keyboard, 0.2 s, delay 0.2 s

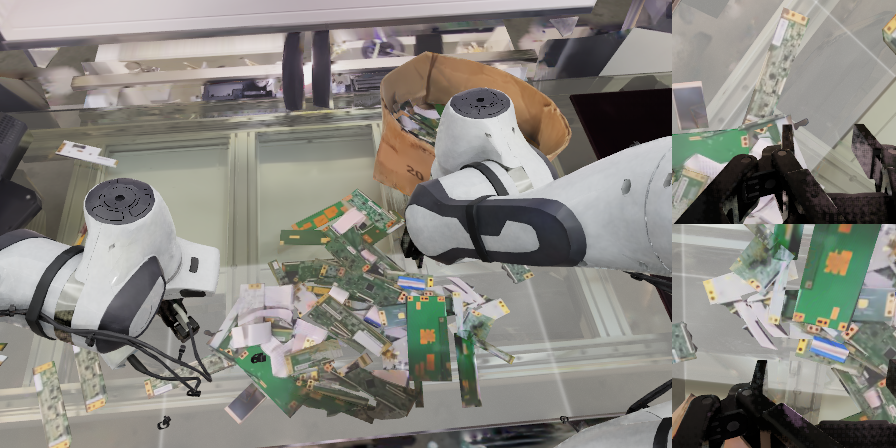R 181 794 446, 3 100 -6, -98 2 -20, 86. L -257 798 338, -10 99 3, -69 -10 72, 47. Camera 950, 0 84 55, 100 0 0

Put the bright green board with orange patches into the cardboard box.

R> a4 f32 s17 i1 e4 x1 L> d7 f35 s11 k4 e7 j2 x1
